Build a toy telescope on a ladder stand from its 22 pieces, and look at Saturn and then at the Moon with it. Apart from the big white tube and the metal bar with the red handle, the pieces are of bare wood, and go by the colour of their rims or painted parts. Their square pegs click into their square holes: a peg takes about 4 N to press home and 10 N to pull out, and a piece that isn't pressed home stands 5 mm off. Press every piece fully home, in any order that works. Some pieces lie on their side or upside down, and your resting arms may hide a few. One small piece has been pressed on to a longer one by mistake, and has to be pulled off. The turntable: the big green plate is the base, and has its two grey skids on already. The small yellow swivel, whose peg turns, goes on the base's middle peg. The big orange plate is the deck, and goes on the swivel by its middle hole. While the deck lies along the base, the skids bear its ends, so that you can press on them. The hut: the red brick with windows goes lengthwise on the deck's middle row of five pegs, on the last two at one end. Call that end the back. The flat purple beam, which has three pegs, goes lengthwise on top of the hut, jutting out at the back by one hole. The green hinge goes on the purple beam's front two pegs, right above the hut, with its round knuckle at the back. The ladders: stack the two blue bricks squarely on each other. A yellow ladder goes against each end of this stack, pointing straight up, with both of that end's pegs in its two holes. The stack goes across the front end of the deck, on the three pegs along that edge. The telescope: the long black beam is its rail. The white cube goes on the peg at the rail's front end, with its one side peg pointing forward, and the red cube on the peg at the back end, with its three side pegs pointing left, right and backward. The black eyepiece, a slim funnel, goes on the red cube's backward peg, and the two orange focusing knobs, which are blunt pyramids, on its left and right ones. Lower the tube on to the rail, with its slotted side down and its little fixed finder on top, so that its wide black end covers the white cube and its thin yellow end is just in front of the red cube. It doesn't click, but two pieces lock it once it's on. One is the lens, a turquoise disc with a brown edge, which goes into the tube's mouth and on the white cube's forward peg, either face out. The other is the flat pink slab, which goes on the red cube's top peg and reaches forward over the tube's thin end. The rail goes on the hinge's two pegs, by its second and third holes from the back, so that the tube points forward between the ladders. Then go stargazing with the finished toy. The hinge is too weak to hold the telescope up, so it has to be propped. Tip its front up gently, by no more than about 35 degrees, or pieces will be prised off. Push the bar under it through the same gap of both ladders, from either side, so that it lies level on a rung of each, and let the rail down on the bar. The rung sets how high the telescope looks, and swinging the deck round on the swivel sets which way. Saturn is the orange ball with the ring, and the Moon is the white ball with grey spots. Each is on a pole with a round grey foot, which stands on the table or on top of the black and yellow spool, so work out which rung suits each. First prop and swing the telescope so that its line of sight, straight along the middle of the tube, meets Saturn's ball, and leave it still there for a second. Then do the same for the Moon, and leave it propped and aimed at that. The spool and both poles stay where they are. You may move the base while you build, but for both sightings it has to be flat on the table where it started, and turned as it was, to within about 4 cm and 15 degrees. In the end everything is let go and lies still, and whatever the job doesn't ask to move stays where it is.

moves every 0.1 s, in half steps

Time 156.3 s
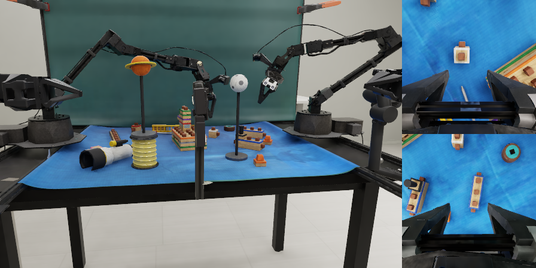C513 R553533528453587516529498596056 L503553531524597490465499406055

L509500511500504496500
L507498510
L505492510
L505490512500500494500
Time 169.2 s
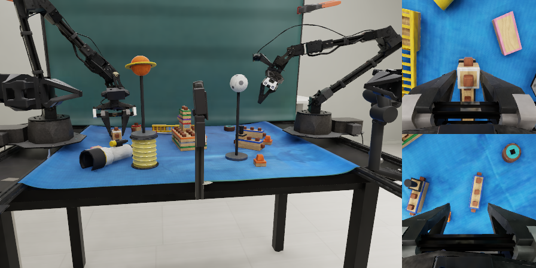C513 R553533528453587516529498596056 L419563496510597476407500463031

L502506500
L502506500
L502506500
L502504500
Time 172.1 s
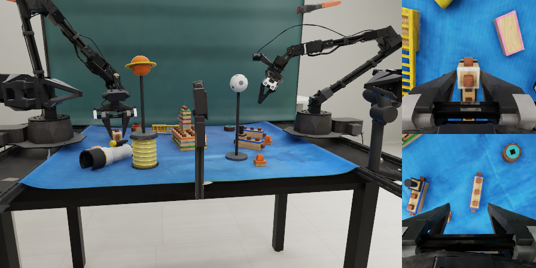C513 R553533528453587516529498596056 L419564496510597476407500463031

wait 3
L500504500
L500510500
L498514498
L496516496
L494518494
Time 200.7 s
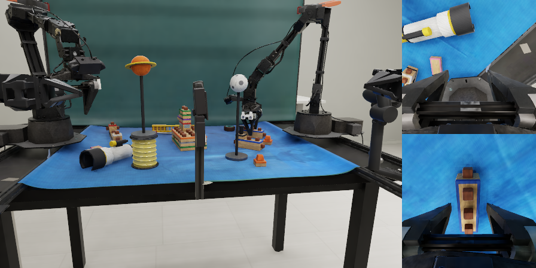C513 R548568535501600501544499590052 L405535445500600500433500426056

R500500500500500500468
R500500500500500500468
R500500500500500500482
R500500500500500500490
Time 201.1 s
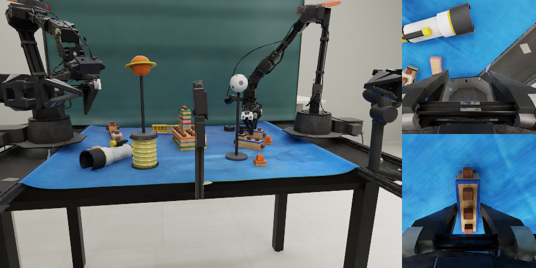C513 R548568535501600501544499590031 L405535445500600500433500426056

R500500500500500500490
R500500500500500500490
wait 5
R500482500
R500466500
R482444497500494502490
R464432492500488502490
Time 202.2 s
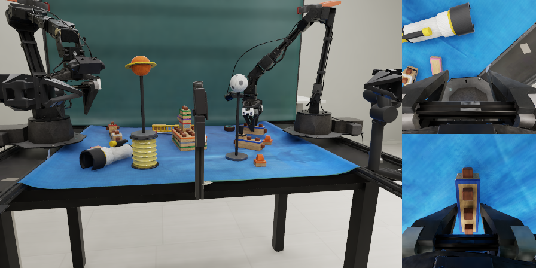C513 R548563535503600500544499590031 L405535445500600500433500426056

R445436481502480502490
R430446470502472502490
R424452466502468504490
R426458460500468504490
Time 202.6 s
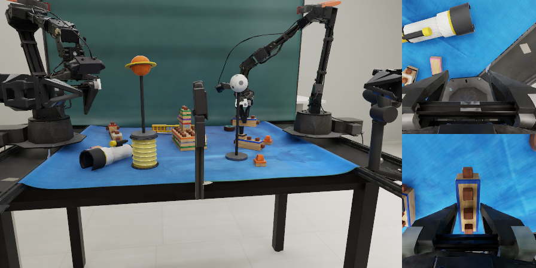C513 R538554530503600501530499595031 L405535445500600500433500426056

R428462456500468502490
R431462452500468502490
R433462446500468502490
R433464442500470502490
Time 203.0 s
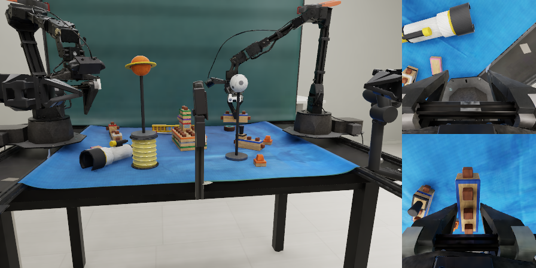C513 R528549523503600501513499599031 L405535445500600500433500426056

R437466440500470502490
R437466438500470504490
R437466436500472504490
R439466437500472504490
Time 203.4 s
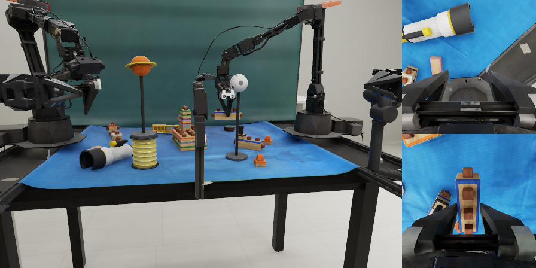C513 R518545513503600501497499600031 L405535445500600500433500426056

R438470432500472504490
R438472430500474504490
R438472432498476504490
R436478434498478504490
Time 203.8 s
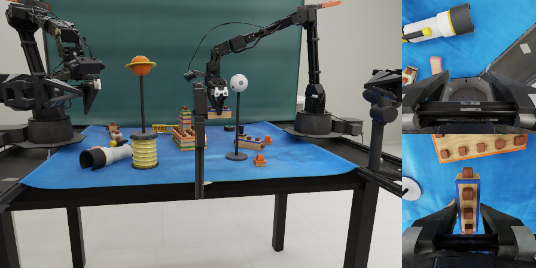C513 R509542503503600501483499598031 L405535445500600500433500426056

R429486438500482504490
R431490442500484504490
R435500450500486504490
R440504461500488504490
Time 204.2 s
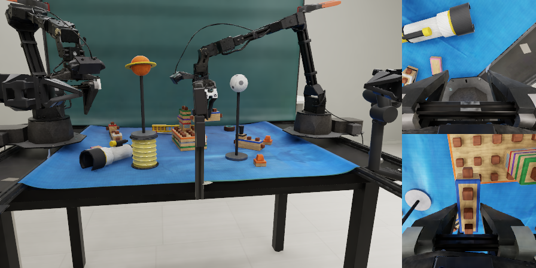C513 R498544495504600502475499597031 L405535445500600500433500426056

R446504467500492506490
R456500471500492506490
R465500476498494506490
R473500478500494506490
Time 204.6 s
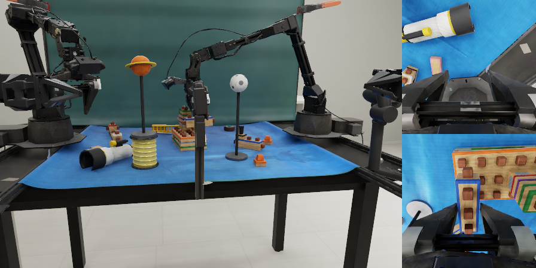C513 R492548492504600502473500596031 L405535445500600500433500426056

R477498481498496506490
R479496481498494506490
R481494481500496506490
R483494481500496506490
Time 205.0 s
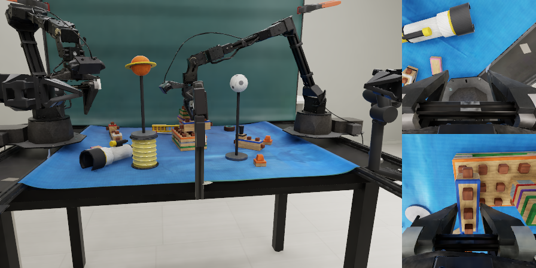C513 R490551491505600502472500596031 L405535445500600500433500426056

R481494481500496506490
R483492481498496506490
R487486485498496506490
R487482485500496508490
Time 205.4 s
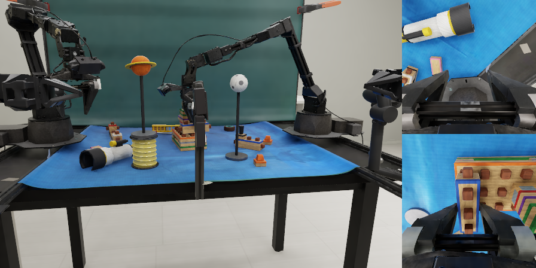C513 R489553491504600502472500596031 L405535445500600500433500426056

R489480485500496506490
R491482487498496506490
R493482488498498506490
R493482486498496506490
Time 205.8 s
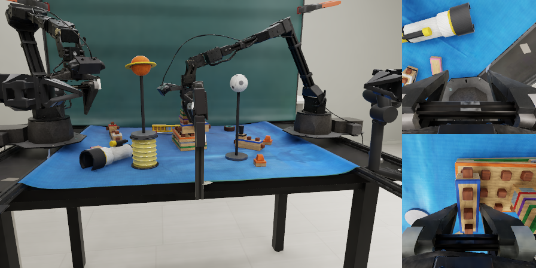C513 R489553490504600502471500596031 L405535445500600500433500426056

R493482488
R494484492
R496486496
R498488500
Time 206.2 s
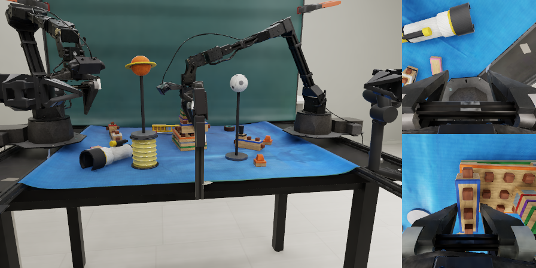C513 R488552489503600501470500595031 L405535445500600500433500426056

R498488500
R498492500
hold
hold
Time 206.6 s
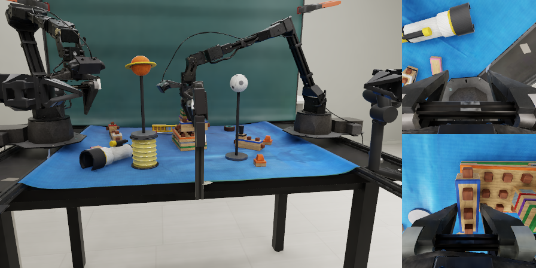C513 R488551489502600501470500595031 L405535445500600500433500426056

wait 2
R496504500502506502490
R492508498504510502490
R490508497504510502490
R494512498502506502490
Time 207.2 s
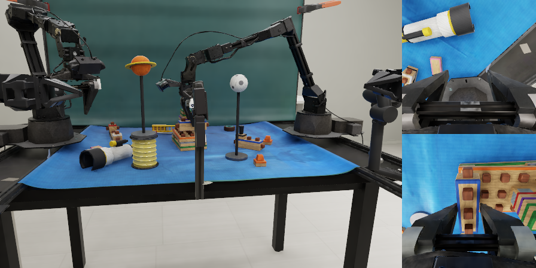C513 R487550489500600502474498597031 L405535445500600500433500426056

R498518498
R500520498
R504522500
R506526500
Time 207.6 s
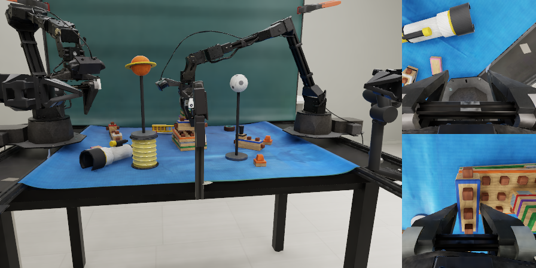C513 R486550488498600501475498597031 L405535445500600500433500426056

R506528500
R508528502502502494490
R510528503502502494490
R510526501502500494490
R510526503502500494490
R510526501502500492490
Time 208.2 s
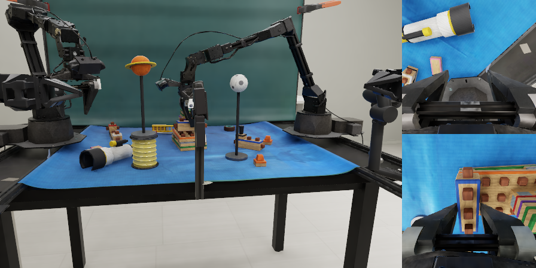C513 R485551488498600501475498597031 L405535445500600500433500426056

R510526503502500492490
R508520500
R504512500
R504506500
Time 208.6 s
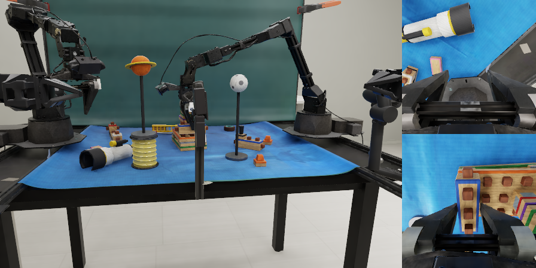C513 R486553488500600502475498597031 L405535445500600500433500426056

R502502500
R502502498
hold
hold
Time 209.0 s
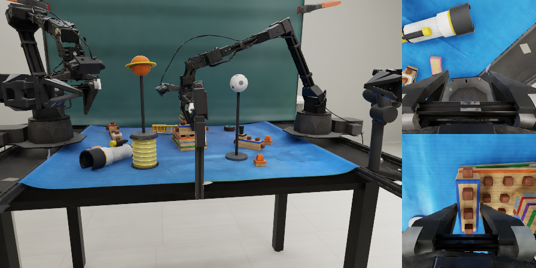C513 R487554488501600502475498597031 L405535445500600500433500426056

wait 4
R500504502
R500510500
R500514500
R500516500
R500516500
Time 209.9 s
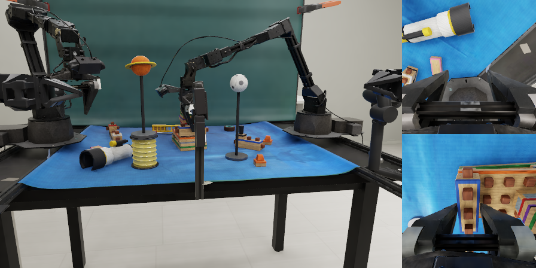C513 R487555488500600502475498597031 L405535445500600500433500426056

R500520500
R500524500
R500526500
R500524500
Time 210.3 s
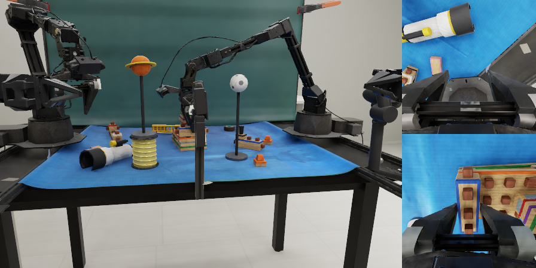C513 R487555488500600502475498597031 L405535445500600500433500426056

R500524500
R500522498
R500522500
R500520500
R500520500
R500508500
R500498500
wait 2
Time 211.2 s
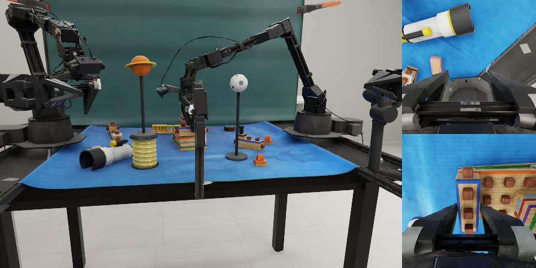C513 R487555488500600502475498597031 L405535445500600500433500426056

R500504500
R500506500
R500506500
R500506500
R500506500
R500506500
R500506500
R500506500
R500506500
R500506500
R500506500
R500510500
R500514498
R500520500
R500522500
R500526500
R498530500500500500490
R500528500502500494490
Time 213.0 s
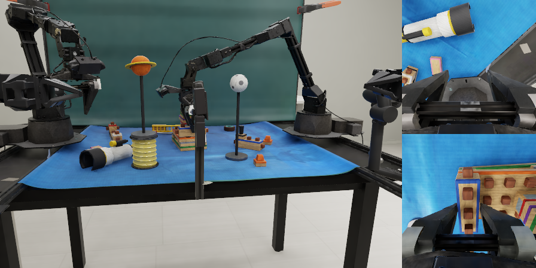C513 R487556488500600502476498597031 L405535445500600500433500426056

R500526500503500490490
R500520500503500490490
R500520500502500494490
R500520500498500506490
